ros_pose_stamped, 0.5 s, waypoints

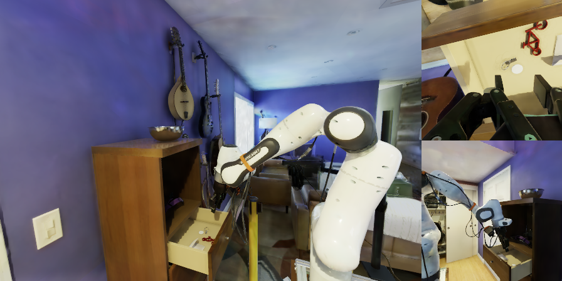R 462 -140 255, 28 -6 -96, 18 98 -1, 40. Camera 121 604 702, 43 -90 -12, -90 -42 -4
pose: {position: {x: 0.4619, y: -0.1401, z: 0.2551}, orientation: {x: 0.088, y: 0.985, z: -0.018, w: 0.145}}
gripper: {position: 0.0398}

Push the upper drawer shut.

pose: {position: {x: 0.3639, y: -0.1234, z: 0.2510}, orientation: {x: -0.013, y: 0.995, z: -0.029, w: 0.091}}
gripper: {position: 0.0399}
